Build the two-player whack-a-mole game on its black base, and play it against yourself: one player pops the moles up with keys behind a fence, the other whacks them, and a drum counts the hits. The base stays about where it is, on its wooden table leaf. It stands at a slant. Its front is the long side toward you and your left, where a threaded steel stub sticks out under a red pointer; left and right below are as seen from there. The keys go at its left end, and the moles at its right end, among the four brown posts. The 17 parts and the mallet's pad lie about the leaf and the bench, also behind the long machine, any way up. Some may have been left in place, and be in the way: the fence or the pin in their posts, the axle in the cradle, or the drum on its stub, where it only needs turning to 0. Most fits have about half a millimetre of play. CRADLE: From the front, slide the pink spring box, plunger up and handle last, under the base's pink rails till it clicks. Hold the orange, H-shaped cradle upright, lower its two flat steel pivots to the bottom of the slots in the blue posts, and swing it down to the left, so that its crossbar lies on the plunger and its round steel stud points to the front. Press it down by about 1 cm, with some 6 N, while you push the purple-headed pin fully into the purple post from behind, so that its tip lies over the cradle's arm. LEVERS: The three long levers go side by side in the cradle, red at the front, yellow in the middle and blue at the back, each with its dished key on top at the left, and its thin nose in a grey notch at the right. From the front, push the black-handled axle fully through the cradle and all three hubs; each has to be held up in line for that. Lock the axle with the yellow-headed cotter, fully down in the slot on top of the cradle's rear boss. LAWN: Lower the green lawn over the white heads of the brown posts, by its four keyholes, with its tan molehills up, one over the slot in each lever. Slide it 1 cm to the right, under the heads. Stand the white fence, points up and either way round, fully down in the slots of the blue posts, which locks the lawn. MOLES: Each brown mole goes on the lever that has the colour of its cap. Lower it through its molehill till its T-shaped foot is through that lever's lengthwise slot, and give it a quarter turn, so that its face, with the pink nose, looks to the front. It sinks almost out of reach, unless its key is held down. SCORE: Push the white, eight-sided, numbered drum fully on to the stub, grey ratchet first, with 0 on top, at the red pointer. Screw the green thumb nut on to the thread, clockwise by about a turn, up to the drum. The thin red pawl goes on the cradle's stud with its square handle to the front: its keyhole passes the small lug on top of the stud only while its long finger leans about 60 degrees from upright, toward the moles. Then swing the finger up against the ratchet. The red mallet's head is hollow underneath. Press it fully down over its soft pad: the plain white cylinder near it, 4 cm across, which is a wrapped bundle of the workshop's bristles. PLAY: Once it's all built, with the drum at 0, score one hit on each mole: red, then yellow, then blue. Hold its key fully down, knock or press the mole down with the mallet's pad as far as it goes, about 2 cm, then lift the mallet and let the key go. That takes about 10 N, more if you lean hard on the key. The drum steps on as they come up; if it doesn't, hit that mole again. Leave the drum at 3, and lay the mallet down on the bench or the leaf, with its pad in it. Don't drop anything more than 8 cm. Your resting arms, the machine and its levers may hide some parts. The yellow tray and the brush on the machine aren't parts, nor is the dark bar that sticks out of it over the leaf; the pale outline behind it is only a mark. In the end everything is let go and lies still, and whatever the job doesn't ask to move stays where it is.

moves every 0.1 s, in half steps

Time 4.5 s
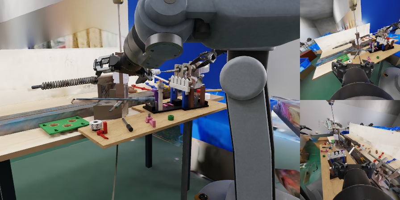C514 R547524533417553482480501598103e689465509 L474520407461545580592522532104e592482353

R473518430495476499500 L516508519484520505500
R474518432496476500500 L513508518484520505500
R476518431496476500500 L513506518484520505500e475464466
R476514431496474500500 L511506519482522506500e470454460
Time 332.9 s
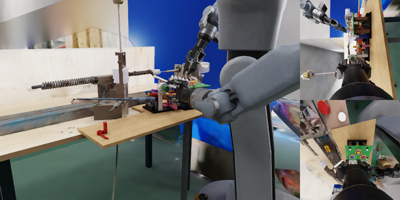C514 R540533528451585482543505410039e625419595 L514538475453497588504600505047e597484357

L501500502549502413500
L501502502548502412500
L501502502548500412500
L504500502547502414500e455494471
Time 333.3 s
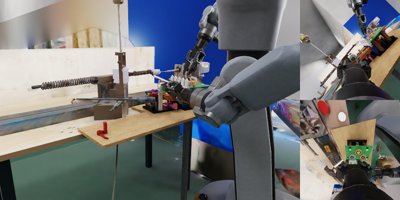C514 R540533528451585482543505410039e625419595 L512538474450497587563568538047e595484355

L506498506549502413500e432490459
L506500506549504413500
L508500507552504410500
L505502504552504410500
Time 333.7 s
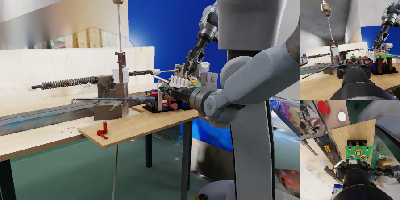C514 R540533528451585482543505410039e625419595 L511538474449497586586503551047e581482348

L506502503552502407500
L506502503554502402500
L506500503556502398500e500500500
L505498504560502396500e530504508
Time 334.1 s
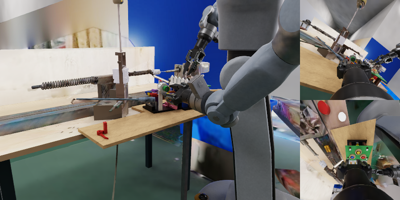C514 R540533528451585482543505410039e625419595 L511541474449501586566437540047e572481346

L500492500563498394500e528504509
L499492498540500437460
L500494500513500483460
L499502498499500498464
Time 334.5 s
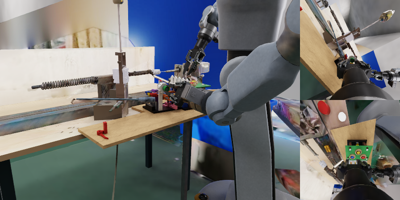C514 R540533528451585482543505410039e625419595 L511540474449501586537410523022e575481346

L500502500500500500480
L500500500500500500480
L500500500500500500480
L501500502485500525490
L501500502470500552490
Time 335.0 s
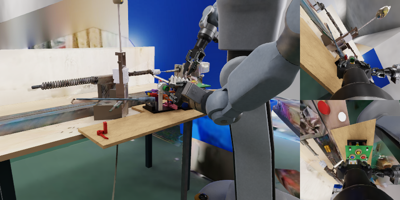C514 R540533528451585482543505410039e625419595 L511540474449501586550418530022e576481347

L500500500467500559490
L500502500467500559490e546508515
L498502501468500560490e565512524
L497502499468496560490
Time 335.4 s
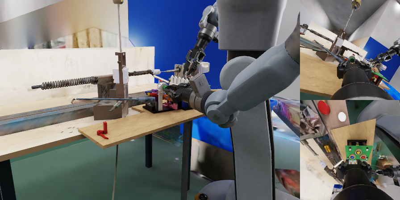C514 R540533528451585482543505410039e625419595 L511539475450498586579458545022e583482350

L497502499465498560490
L497502499467498559490e567510535
L497502499467498559490e577514545
L496502498467496559490
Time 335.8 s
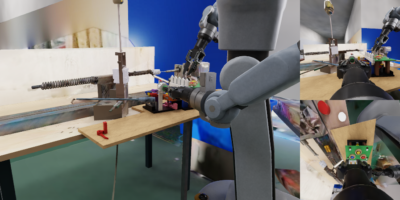C514 R540533528451585482543505410039e625419595 L512538475451497587586509549022e595484356

L496502498468498560490
L494502497468498560490
L494502497467498559490
L494502497467496559490e525504523
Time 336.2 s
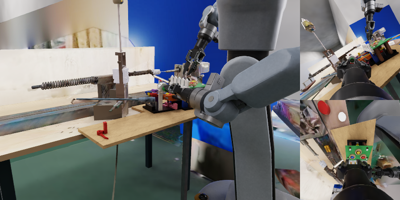C514 R540533528451585482543505410039e625419595 L513538476452497588571557541022e605486365

L494500497468496560490e507502508
L494500497468498560490
L494500497468498560490
L492500498468498560490e483498482
